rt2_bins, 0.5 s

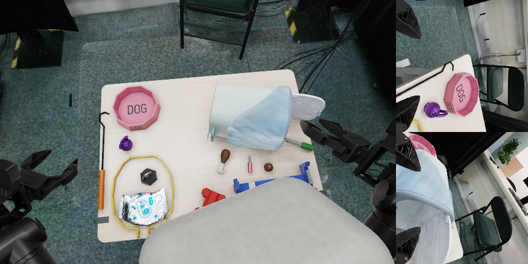R 386 -315 234, 79 42 -46, 15 -84 -51, 91. L 379 439 132, 76 -32 -57, -38 -92 1, 92. Camera 153 33 914, 31 -3 -95, -9 -100 0

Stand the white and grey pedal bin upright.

0 129 130 116 193 139 116 133 128 128 128 128 128 128 0
